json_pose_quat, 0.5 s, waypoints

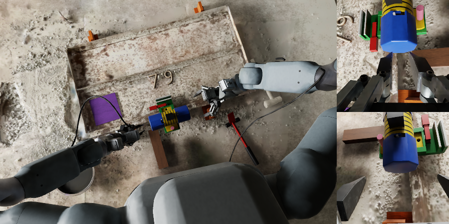R 319 -128 191, -11 64 -76, 99 7 -8, 95. L 278 130 189, 25 -63 -74, -96 -8 -26, 22. Camera 140 43 1331, 16 -3 -99, -21 -98 0
{"right": {"position": [0.319, -0.128, 0.191], "rotation": [0.278, -0.649, -0.678, -0.206], "gripper": 0.095}, "left": {"position": [0.278, 0.130, 0.189], "rotation": [0.140, 0.653, -0.665, 0.334], "gripper": 0.022}}

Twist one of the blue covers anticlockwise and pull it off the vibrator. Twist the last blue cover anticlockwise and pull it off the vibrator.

{"right": {"position": [0.317, -0.111, 0.170]}, "left": {"position": [0.282, 0.118, 0.177], "rotation": [0.144, 0.654, -0.665, 0.331], "gripper": 0.063}}
